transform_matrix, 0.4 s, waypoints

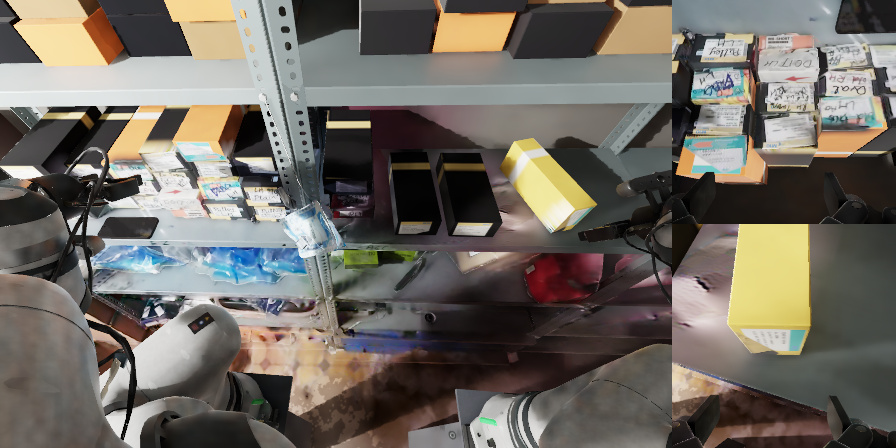R 409 -529 76, 42 14 -90, 31 -95 0, 89. L 350 520 278, 84 -1 -54, 0 100 0, 89. Camera -46 39 711, 58 7 -81, 8 -100 -4
right matrix: 0.853 0.313 0.418 0.409 0.282 -0.950 0.137 -0.529 0.440 0.001 -0.898 0.076; gripper: 0.089
left matrix: -0.543 0.004 0.840 0.350 -0.002 1.000 -0.006 0.520 -0.840 -0.005 -0.543 0.278; gripper: 0.089

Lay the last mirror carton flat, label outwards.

right matrix: 0.853 0.313 0.418 0.491 0.281 -0.950 0.137 -0.500 0.440 0.000 -0.898 0.074
